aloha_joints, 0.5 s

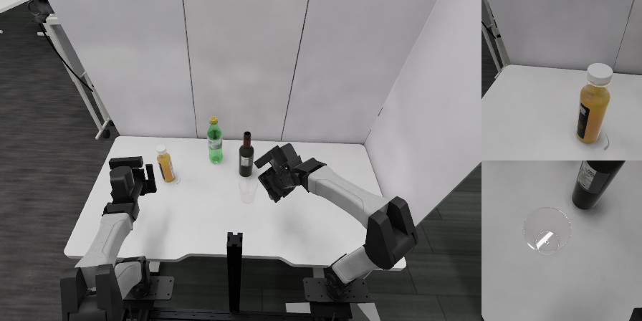R joints 35 80 63 -39 1 -9, 273 -126 160, 47 31 -83, 66 -74 9, 45. L joints 7 51 27 3 1 0, 313 344 168, 93 11 -36, 12 -99 0, 71. Camera -290 5 968, 66 -1 -75, 1 -100 2
[0.130, 0.890, 0.475, 0.053, 0.010, 0.002, 0.96, 0.609, 1.398, 1.092, -0.674, 0.013, -0.150, 0.60]

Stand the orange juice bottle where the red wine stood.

[0.130, 0.875, 0.465, 0.044, -0.009, 0.003, 0.97, 0.609, 1.398, 1.093, -0.674, 0.013, -0.150, 0.63]
